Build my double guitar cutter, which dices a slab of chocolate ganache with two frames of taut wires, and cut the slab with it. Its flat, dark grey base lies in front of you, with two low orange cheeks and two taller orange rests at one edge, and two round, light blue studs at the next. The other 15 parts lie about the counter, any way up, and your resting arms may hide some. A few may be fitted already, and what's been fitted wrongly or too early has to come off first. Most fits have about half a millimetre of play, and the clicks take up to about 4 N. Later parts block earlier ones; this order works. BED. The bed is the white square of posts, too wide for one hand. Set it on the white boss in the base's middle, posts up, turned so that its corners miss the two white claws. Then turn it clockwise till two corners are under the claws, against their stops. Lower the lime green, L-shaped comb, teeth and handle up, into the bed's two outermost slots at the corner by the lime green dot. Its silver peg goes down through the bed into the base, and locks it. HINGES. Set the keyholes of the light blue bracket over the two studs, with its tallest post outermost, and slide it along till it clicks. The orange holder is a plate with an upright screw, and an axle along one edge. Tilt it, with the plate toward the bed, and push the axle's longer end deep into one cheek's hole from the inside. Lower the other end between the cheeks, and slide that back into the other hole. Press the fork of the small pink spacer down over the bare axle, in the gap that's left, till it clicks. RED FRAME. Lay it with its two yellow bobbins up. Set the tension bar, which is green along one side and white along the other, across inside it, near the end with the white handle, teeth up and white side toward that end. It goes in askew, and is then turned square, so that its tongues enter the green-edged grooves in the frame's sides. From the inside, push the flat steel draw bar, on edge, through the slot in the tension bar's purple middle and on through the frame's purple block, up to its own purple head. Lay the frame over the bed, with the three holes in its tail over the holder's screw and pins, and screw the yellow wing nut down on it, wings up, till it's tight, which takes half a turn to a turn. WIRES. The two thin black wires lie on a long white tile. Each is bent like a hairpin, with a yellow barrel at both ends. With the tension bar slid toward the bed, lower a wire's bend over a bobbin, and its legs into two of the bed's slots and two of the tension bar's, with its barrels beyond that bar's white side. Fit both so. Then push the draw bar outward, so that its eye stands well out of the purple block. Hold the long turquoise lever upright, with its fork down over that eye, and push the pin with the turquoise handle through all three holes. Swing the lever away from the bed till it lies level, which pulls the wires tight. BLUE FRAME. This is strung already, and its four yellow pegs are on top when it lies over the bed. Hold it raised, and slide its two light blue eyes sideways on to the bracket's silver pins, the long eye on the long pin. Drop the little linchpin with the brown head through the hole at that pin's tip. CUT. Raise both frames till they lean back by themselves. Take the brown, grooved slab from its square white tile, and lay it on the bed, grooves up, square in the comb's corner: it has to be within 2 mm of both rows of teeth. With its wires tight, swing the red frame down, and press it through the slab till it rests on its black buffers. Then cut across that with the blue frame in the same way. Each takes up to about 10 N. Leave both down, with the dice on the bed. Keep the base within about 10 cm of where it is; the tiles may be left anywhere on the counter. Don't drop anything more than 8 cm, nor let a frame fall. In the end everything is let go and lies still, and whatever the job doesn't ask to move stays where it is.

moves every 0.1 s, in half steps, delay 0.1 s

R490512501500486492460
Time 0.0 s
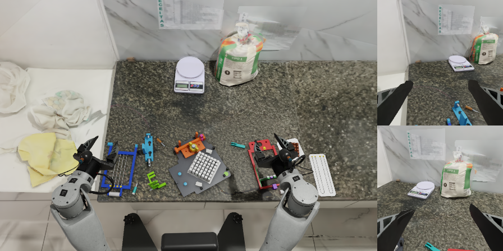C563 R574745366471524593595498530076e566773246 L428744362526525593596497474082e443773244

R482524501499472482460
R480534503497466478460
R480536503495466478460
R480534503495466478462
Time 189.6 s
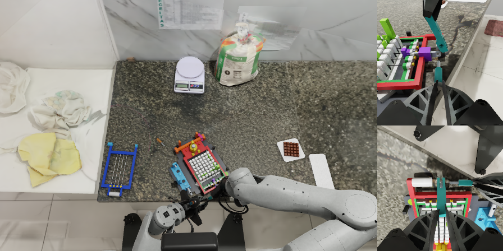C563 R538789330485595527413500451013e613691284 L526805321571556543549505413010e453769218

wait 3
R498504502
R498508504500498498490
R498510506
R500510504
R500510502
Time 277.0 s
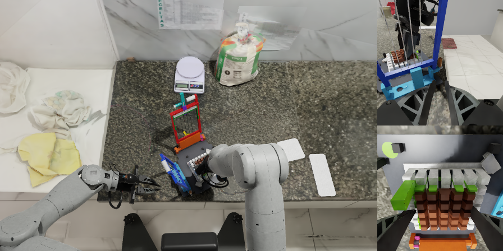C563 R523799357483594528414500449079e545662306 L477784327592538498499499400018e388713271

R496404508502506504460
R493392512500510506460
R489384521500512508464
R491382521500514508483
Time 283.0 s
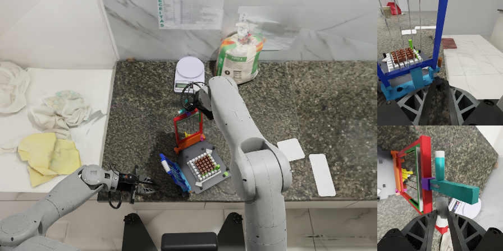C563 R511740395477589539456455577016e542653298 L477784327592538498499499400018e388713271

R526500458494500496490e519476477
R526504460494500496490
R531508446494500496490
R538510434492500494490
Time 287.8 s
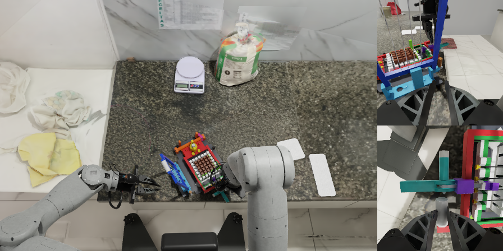C563 R546802332499600502450498587016e546660305 L477784327592538498499499400018e388713271

R502518500
R502514500498502498490
R502512500
R502512500
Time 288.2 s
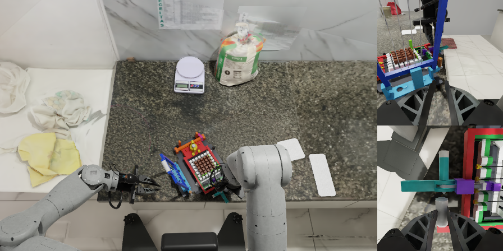C563 R547805332499600500451500587016e546663306 L477784327592538498499499400018e388713271

R502512500
R502514500
R502512500
R502512500
R502512500
R502512500
R502512500
R502512500
R502512500
R502512500
R502512500
R502512500
R502512500
R502512500
R502512500
R500512500
R498512498
R498512498
R498512498
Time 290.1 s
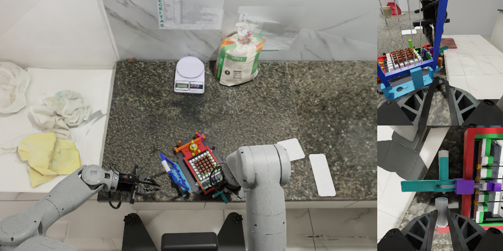C563 R547805332500600500451500587016e546663307 L477784327592538498499499400018e388713271

R498512498
R498512498
R498512498
R498512498
R498512498
R498512498
R498512498
R498512498
R498512498
R498512498
R498512498
R498502498
R500494498
R500494498
hold
R500504498
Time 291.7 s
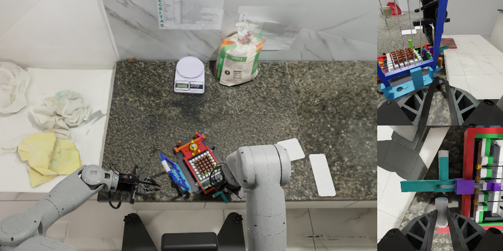C563 R547804332500600501451499587016e546663307 L477784327592538498499499400018e388713271

R500510498
R500512498
R500512498
R500512498
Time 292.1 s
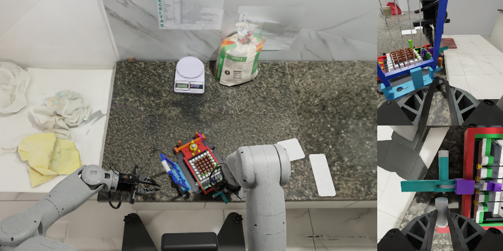C563 R547805332500600500451500587016e546663307 L477784327592538498499499400018e388713271

R500510498
R500510498
R500510498
R500510498
R500510498
R500510498
R500510498
R500510498
R500510498
R500510498
R500510498
R500510498
R498504498
R498498498
R498492498
R498486498
R498490498
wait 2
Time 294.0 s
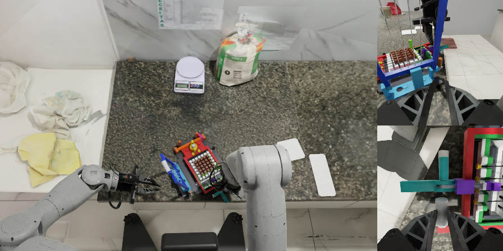C563 R546803332500600501451499587016e546662306 L477784327592538498499499400018e388713271

hold
R498506498
R498512498
R500514498
R500514498
R500510498
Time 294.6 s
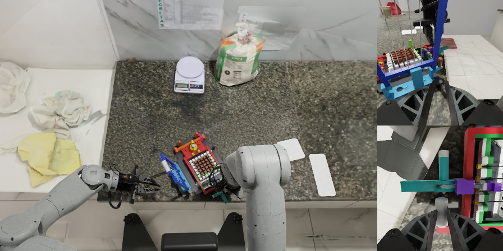C563 R546805332500600500451500587016e546663307 L477784327592538498499499400018e388713271

R500510498
R500512500
R498510500
R500510498
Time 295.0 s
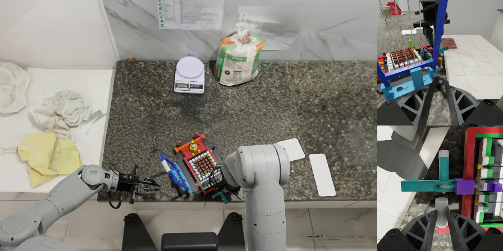C563 R546806332500600500451500587016e546664307 L477784327592538498499499400018e388713271

R500510498
R500510500
R500510500
R498510498
R500510498
R500510500
R500510500
R500510498
R498510498
R498510500
R500510500
R500510498
R500508498498498500514
R498504500498498500514
R500500500500500500511
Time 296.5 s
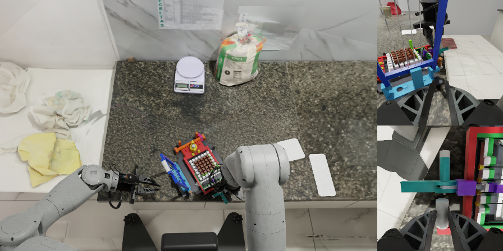C563 R546807331500600499450501587027e546664307 L477784327592538498499499400018e388713271

R498498506
R498466504
R498434502
R488406507502494500500
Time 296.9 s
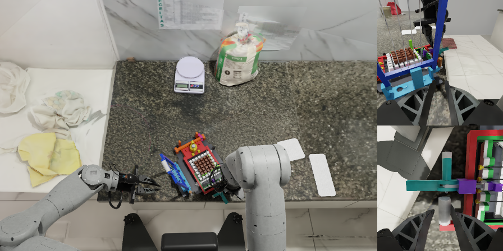C563 R547800331501600499451501587028e545659303 L477784327592538498499499400018e388713271

R480394505504488500500
R477386509506484500500
R476384507506484500500
R475384510506484502500
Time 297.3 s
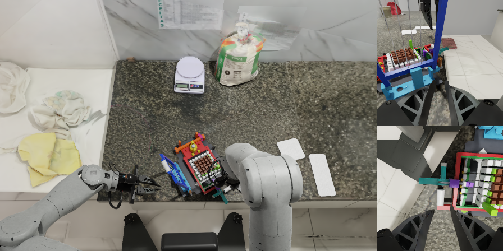C563 R543778331501600500443500582028e544645289 L477784327592538498499499400018e388713271

R474384508506484502500
R476384507506484500500
R474384508506484500500
R471382512506482502500
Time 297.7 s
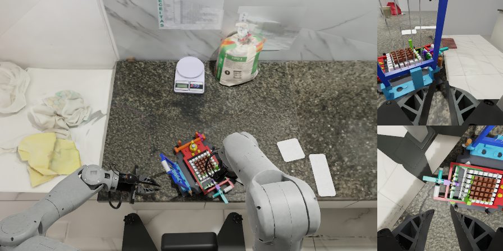C563 R539756331502600502434500575028e545636273 L477784327592538498499499400018e388713271

R469382512506480502500
R459406513508472502500
R447430513510464501500
R442460507510462499500
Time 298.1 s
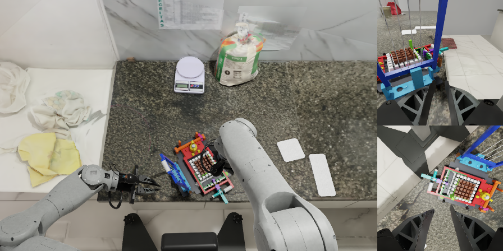C563 R531737332501600506420497561028e546632262 L477784327592538498499499400018e388713271

R442476507510460499500
R442490505508460500500
R442496505508462500500
R442498503508460500500
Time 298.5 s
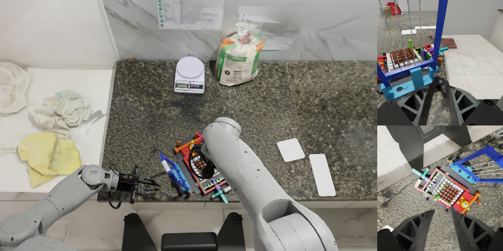C563 R521734333500599512407496536028e546632260 L477784327592538498499499400018e388713271

R442500501506460500500
R440498502506460500500
R440498504506460500500
R440500504506462502500
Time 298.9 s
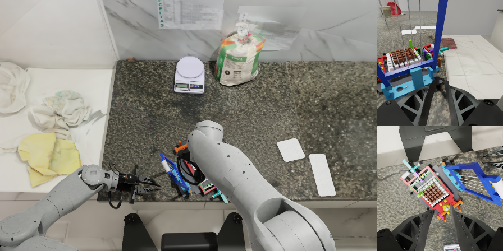C563 R510734334498599517400497508028e545633261 L477784327592538498499499400018e388713271

R440500502506462502500
R440502502506460500500
R438504502506460500500
R444506499506464502500e514508533
